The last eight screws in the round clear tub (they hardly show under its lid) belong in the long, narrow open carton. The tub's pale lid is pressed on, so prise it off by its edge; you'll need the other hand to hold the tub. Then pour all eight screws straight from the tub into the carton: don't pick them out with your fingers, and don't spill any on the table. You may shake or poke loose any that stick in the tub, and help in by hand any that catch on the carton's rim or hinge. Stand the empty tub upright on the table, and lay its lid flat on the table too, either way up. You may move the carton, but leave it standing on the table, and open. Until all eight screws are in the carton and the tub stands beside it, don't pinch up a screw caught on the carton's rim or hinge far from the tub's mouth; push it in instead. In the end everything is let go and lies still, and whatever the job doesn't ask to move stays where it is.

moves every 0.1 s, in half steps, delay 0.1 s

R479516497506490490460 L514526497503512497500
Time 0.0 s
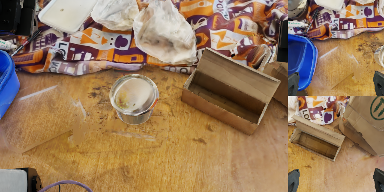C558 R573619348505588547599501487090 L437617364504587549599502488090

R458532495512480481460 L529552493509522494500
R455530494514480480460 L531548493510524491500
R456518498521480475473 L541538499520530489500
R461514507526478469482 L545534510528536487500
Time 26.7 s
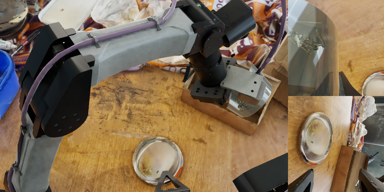C558 R510671304488542590493409541054 L543657342540590486458505409006

L512506506495498495495
L509502502
L504500501
hold
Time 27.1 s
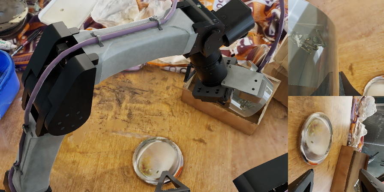C558 R510671304488542590493409541054 L545658342542589485459503409006

hold
hold
hold
L511496504497502486495
L524492507492504473495
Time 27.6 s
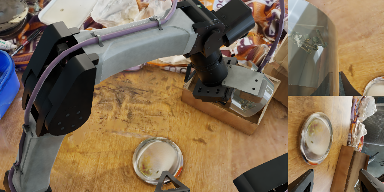C558 R510671304488542590493409541054 L545658342543589484459503409006

L527496512485506462495
L528492516483506455495
L524490517480506449495
L520486516479506447495
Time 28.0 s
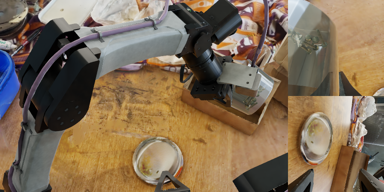C558 R510671304488542590493409541054 L547661345555580477461500408006

L518480514481508447495
L517476512483508446495
L514474509484506448495
L512476506482506451495
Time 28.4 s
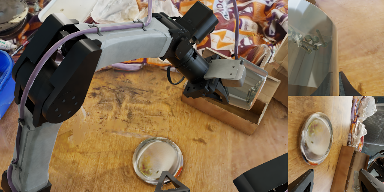C558 R510671304488542590493409541054 L547664348570564468461497408006

L509476504483506455495
L507476504484506457495
L508480500485504460495
L506486499486504464495
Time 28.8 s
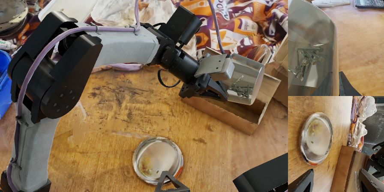C558 R510671304488542590493409541054 L547663350581546463461495408006

L509486496486504468495
L512482497489504470495
L512480497491504471495
L511482495492502473495
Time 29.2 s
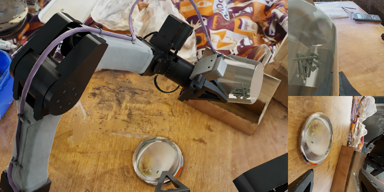C558 R510671304488542590493409541054 L547664349586532460461492408006

L513482495492502475495
L513484495493502477495
L515484492495502479495
L516486488495502481495
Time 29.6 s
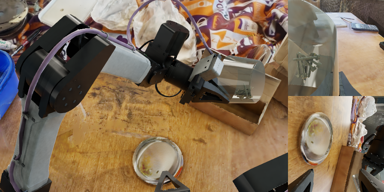C558 R510671304488542590493409541054 L548664349589521459460490409006

L515490486496502482495
L514492489497502486495
L511496487500502490495
L511500485501502494495
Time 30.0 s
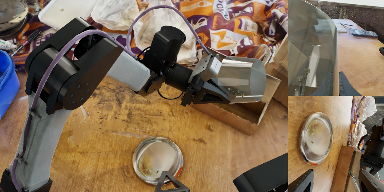C558 R510671304488542590493409541054 L549664349590514459460488409006

L509502484
L507504486
L506504488
L506504488
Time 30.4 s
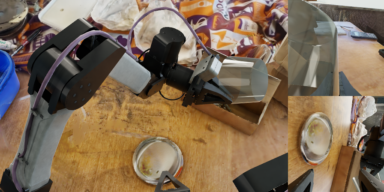C558 R510671304488542590493409541054 L549663348590512459460489409006

L506504488
L506506488
L506506490
L503504497
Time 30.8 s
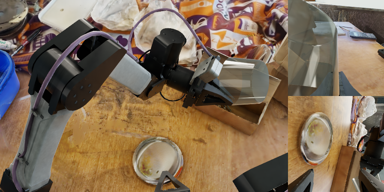C558 R510671304488542590493409541054 L550663347590511458459489410006

L502502501
L501502504
L501502504
L501502504
L501502504
